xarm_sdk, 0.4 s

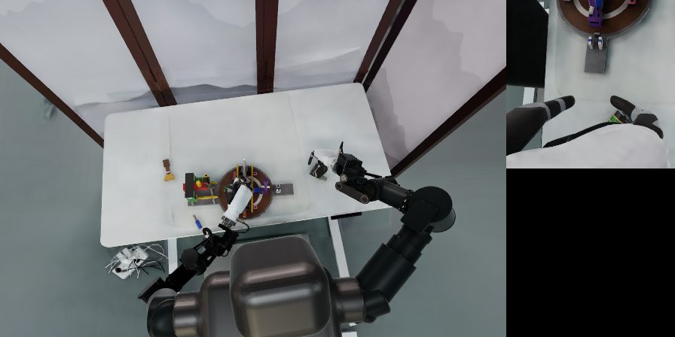R 433 -208 171, -18 46 -87, 98 9 -16, 37, tips -31 127 185, -37 178 193, -34 130 137, -57 133 135, -75 133 133. L 422 65 154, 87 22 -45, 30 -95 12, 27, tips 47 129 182, 54 171 190, 48 129 136, 70 130 131, 89 132 128. Camera 40 19 1244, 36 -2 -93, -8 -100 -2
right.set_servo_cartesian([433.1, -207.9, 171.0, -169.5, -27.8, 90.1])
right.set_gripper_position(339)
right.move_thumb(-31.4, 127.1, 185.1)
right.move_index(-36.6, 178.5, 192.8)
right.move_middle(-34.4, 130.3, 137.1)
right.move_ring(-57.1, 132.6, 135.4)
right.move_little(-75.4, 132.6, 133.3)
left.set_servo_cartesian([422.5, 65.0, 154.4, 165.2, -62.5, 30.8])
left.set_gripper_position(247)
left.move_thumb(47.3, 128.5, 181.5)
left.move_index(54.0, 170.8, 189.7)
left.move_middle(47.9, 129.1, 135.6)
left.move_ring(69.6, 130.2, 131.1)
left.move_little(88.6, 132.1, 128.1)

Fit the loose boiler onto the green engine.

right.set_servo_cartesian([437.3, -222.6, 156.6, -169.9, -28.7, 83.8])
right.set_gripper_position(391)
right.move_thumb(-31.4, 127.3, 185.1)
right.move_index(-36.6, 178.3, 192.8)
left.set_servo_cartesian([422.5, 65.0, 154.4, 165.3, -62.6, 30.6])
left.set_gripper_position(278)
left.move_index(54.0, 170.5, 189.6)
left.move_ring(69.5, 130.2, 130.9)
